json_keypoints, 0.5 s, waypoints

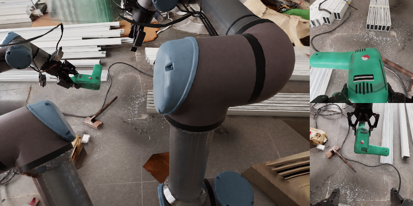R 645 -304 307, 16 37 -91, 91 -40 0, 88. L 752 -58 126, -28 -54 -80, -89 46 0, 63. Camera 5 0 819, 51 -33 -79, -55 -84 0
{"right": {"points": [624.9, -348.8, 417.0, 595.4, -282.5, 307.4, 693.7, -326.0, 307.3]}, "left": {"points": [785.1, 6.0, 221.9, 715.0, -39.3, 126.3, 788.7, -77.3, 126.2]}}

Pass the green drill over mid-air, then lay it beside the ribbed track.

{"right": {"points": [625.2, -348.7, 416.7, 595.6, -282.4, 307.1, 693.8, -325.8, 306.9]}, "left": {"points": [808.7, 128.0, 158.1, 752.1, 75.3, 63.8, 788.9, 53.3, 63.8]}}
